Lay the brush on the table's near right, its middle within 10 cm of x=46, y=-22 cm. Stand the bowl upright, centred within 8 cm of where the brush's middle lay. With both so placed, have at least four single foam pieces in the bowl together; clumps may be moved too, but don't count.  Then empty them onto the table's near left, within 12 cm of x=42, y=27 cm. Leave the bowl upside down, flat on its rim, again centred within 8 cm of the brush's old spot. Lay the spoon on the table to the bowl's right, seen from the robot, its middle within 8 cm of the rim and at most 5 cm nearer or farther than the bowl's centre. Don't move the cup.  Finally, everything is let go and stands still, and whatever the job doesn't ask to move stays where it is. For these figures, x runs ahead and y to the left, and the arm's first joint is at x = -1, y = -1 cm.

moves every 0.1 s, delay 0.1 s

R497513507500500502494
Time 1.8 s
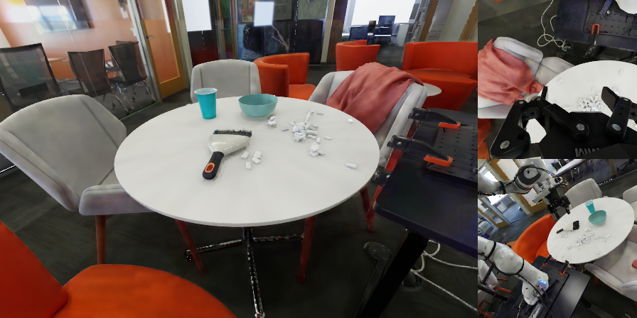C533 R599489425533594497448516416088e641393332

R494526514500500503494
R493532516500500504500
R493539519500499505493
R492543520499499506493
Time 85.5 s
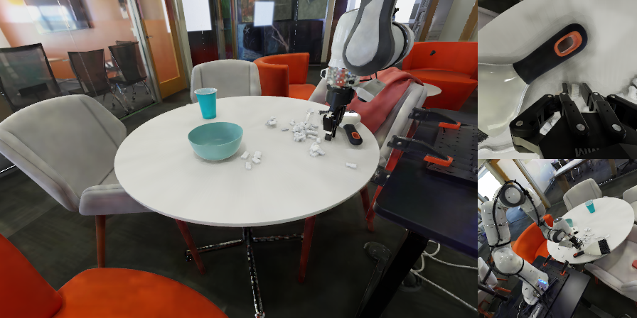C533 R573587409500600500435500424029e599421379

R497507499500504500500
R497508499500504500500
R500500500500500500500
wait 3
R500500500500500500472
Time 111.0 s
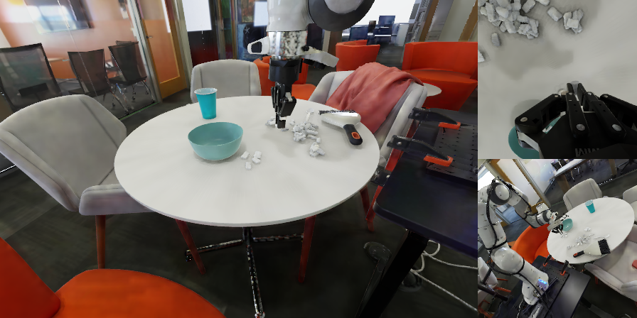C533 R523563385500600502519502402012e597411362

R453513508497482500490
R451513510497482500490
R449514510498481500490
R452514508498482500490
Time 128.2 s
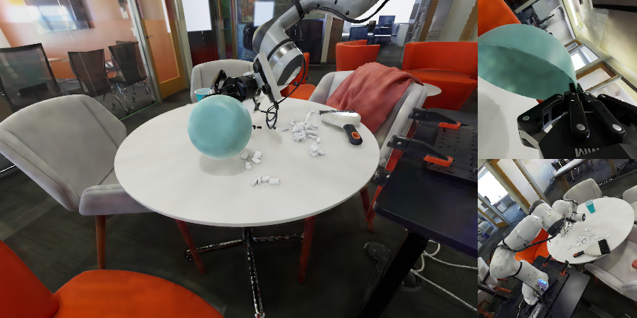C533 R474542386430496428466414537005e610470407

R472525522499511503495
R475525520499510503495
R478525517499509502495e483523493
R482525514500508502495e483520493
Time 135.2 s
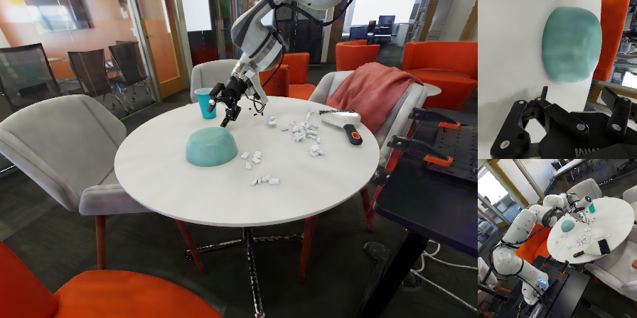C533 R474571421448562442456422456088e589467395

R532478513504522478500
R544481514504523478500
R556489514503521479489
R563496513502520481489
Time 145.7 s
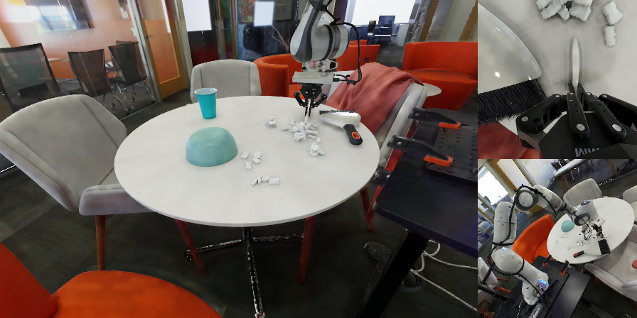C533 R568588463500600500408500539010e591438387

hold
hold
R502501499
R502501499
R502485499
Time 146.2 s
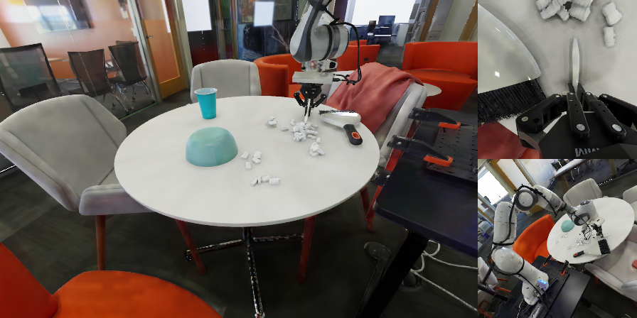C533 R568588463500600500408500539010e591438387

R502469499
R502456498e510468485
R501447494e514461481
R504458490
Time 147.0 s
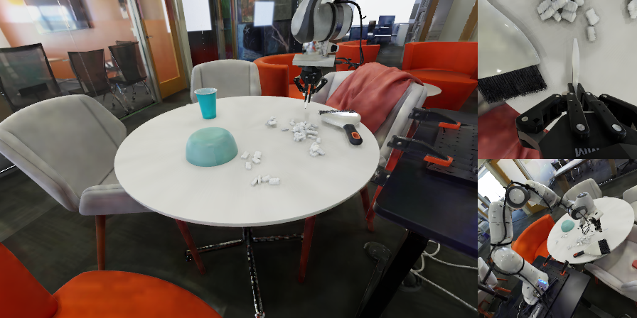C533 R567574465499600501408498538010e594429382

R506497491
R505496493
R504495493
R504495494
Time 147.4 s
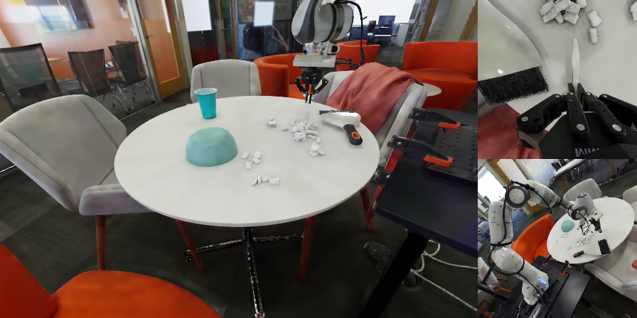C533 R567574464499600501407499538010e594429382

R504495494
R504495494
R505495494
R505495494
R504495494
R504495494
R503496495
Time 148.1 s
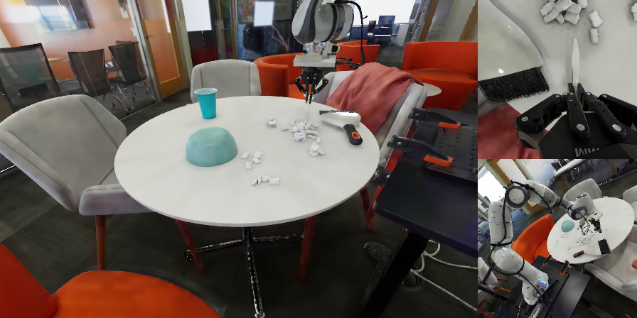C533 R568574464500600501407499538010e594429382

R503496495
R502497496
R502497496
R502497496
R502497496
R502497497
R502497497
R502497497
R502498497
R489497490498495500491
R475497483499490500491
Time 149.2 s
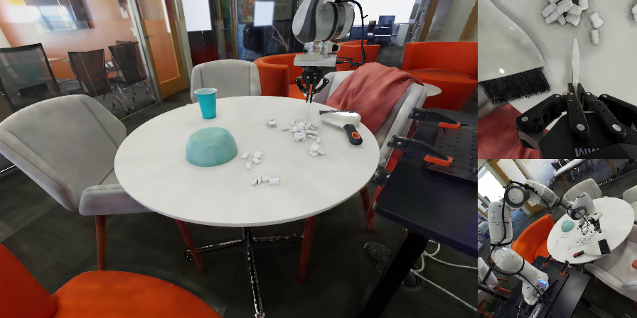C533 R568573463500600500407500537010e593428381

R472497482499490500491
R465498479499487500491
R462499478499485500491
R460499477499483501491
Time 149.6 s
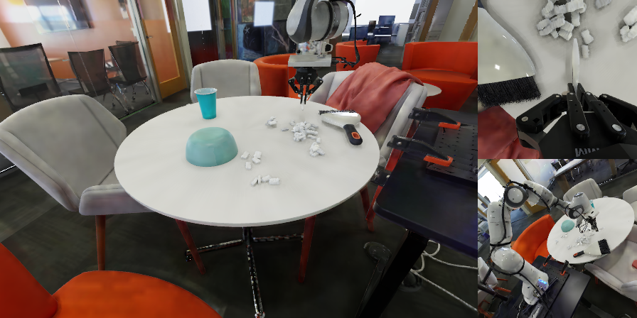C533 R558573458501600501404501527010e591428379

R470499484499487501491
R469499485499486501491
R467499486499484501491
R461499483499482501491
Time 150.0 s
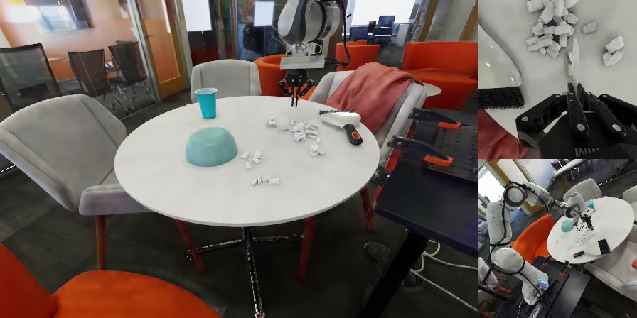C533 R548573452501600500401501515010e588428376

R469499487499486501491
R467500486499485501491
R465500486499484501491
R460501484499482501491
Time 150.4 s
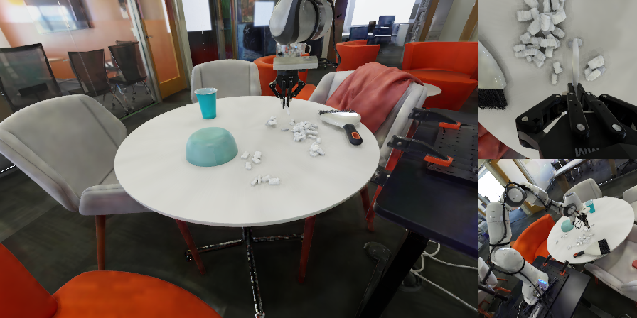C533 R539572446501600500400501501010e586428374

R468502489499486500491
R466503488499486500491
R464505487499484500491
R458506485499482500491
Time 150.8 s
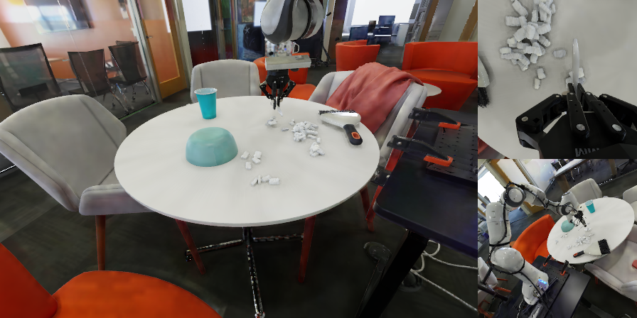C533 R529570440500600500401500488009e584428371

R467508490499486500491
R465509490499485500491
R463509489499484500491
R457509487499482500491
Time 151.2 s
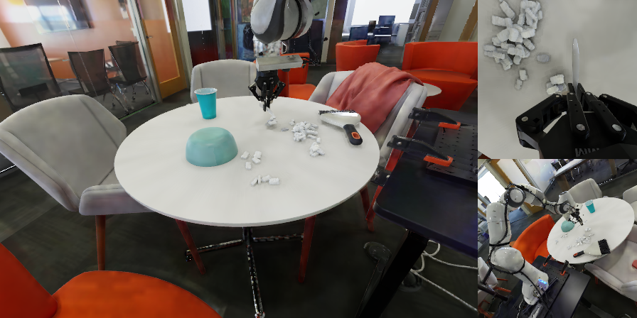C533 R519570435501600500403501475009e582430369

R466509491499486500491
R464509489499486500491
R462509488499484500491
R456509486499482501491
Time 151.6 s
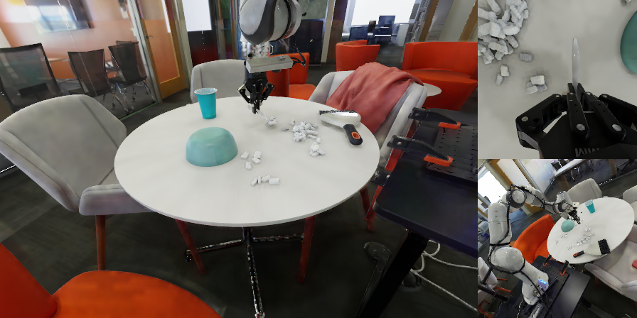C533 R509570430501600500407501462009e579432368

R465509490499486501491
R464512490499484500491
R462515489499482500491
R464515490499482500491
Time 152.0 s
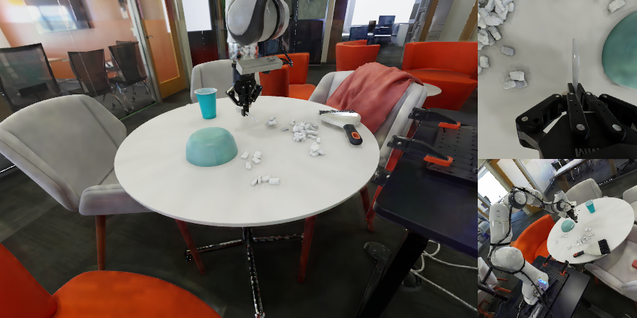C533 R500570425501600500414501449009e576436367

R468528492499487500491
R474541495499491500491
R480543498499494500491
R486543501499496501491
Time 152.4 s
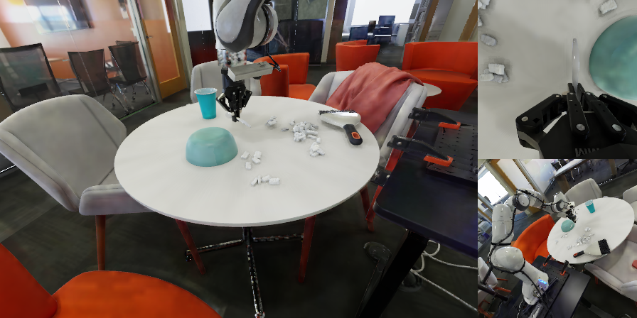C533 R493575421501600499419501442009e573441367

R489538504500497501491
R490532506500497502491
R490528506500497502491
R490521506500497503519
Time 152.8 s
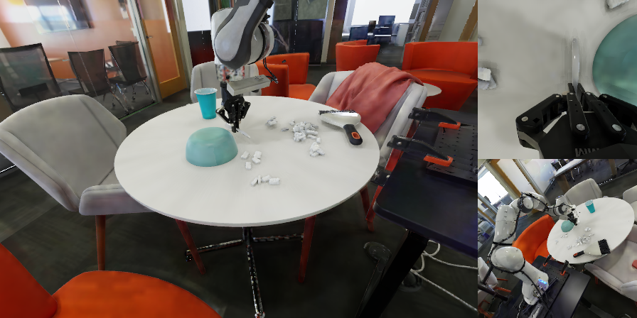C533 R492583420503600499419502441009e570448368

R491516505500498503519
R491512505500498503518
R492509504500498503510
R492509504500498503500
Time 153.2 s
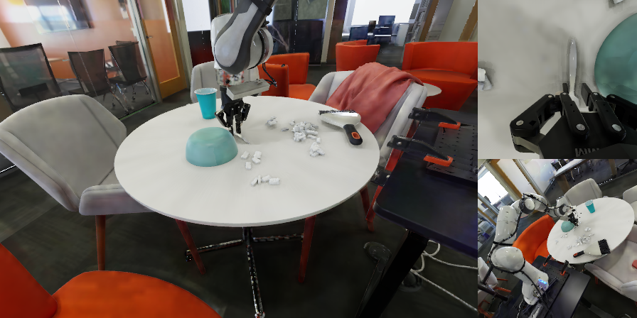C533 R492585421503600499419502441028e570450368

R493509504500498503500
R493510504500498502500
R494510503499498502500
R494510503499498502500
R494510503499498502500
R494510503499498502500
R494494503499498502500
R495478503
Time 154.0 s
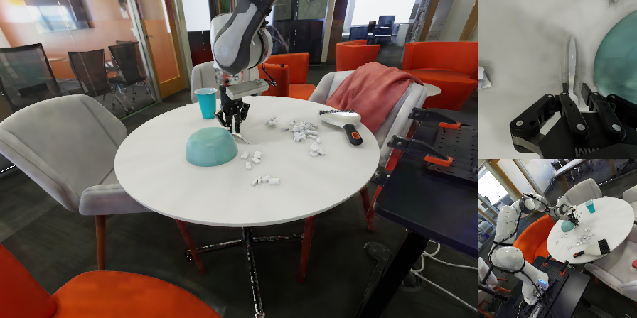C533 R491585421502600500420501440028e570449368

R497455503
R500435501
R506422500498499500537
R512416499498499499537
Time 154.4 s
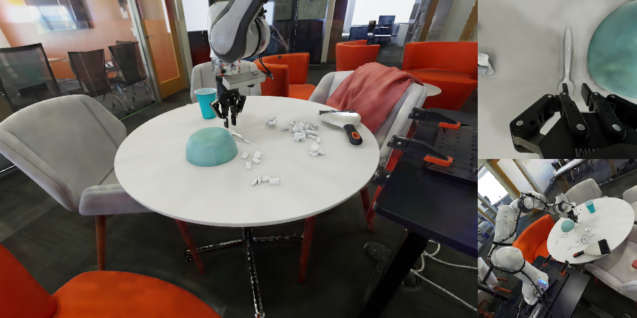C533 R487572424499600500420500440031e572444368

R518426498498499499540
R521437498499499498540
R520461496499499498539
R518481495499499498530
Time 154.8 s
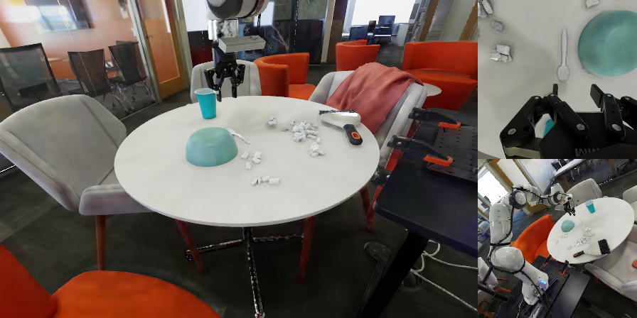C533 R488552425499600500420499440067e577434366

R515494494499499498521
R513500495499499498512
R511500496
R510498497
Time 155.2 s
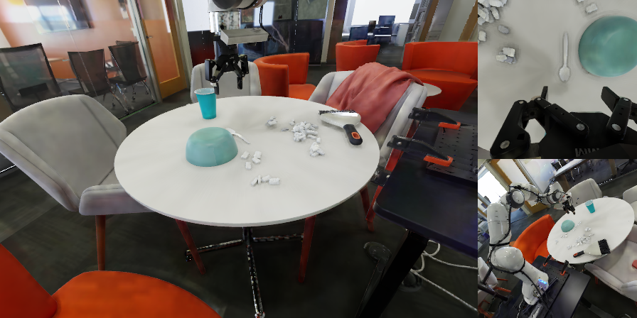C533 R489551425499600499420499440088e578431365

R509497497
R509497497
R509497497
R508497497
R508497497
R508497497
R508497497
R508497497
R508496498
R506496498
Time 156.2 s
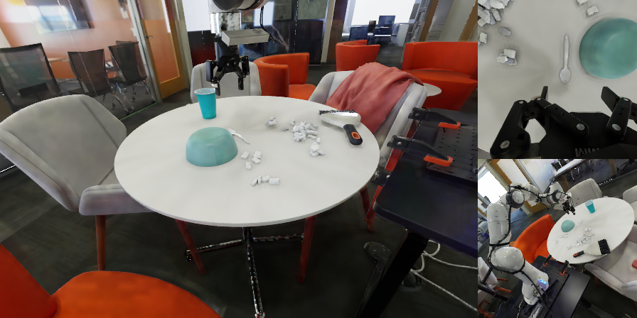C533 R490551424500600499420499440088e578431365

R504496499
R503497499
R502498500
R502499500
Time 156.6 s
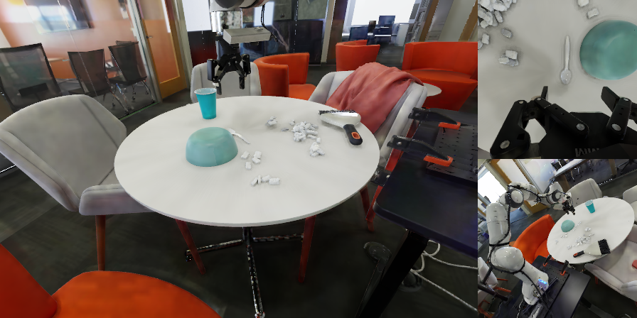C533 R491551424500600499420499439088e579430365

R502499500
hold
hold
R501498500
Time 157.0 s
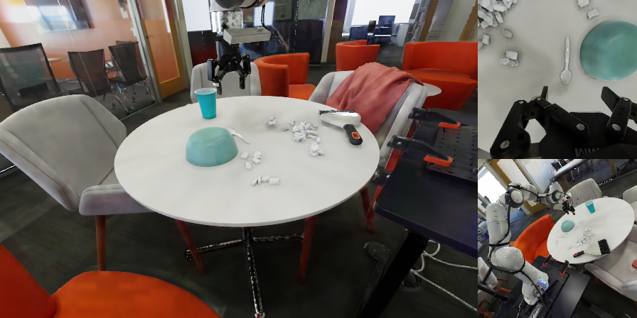C533 R491551424500600499420499439088e579430365

R501498500
hold
hold
hold
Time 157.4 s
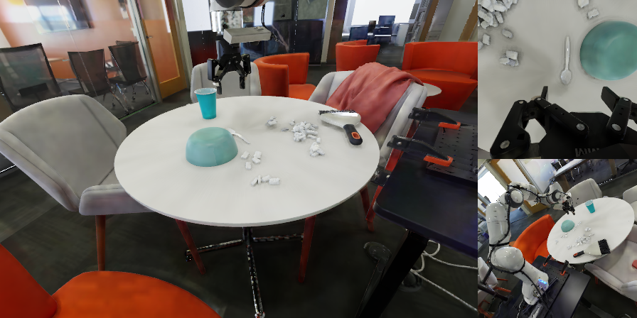C533 R491551424500600499420499439088e579429365

hold
hold
hold
hold
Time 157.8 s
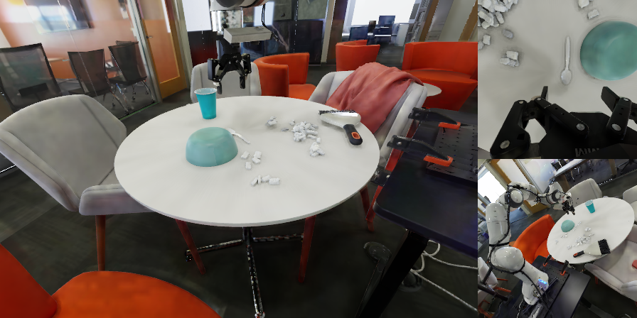C533 R492550424500600499420499439088e579429365

done
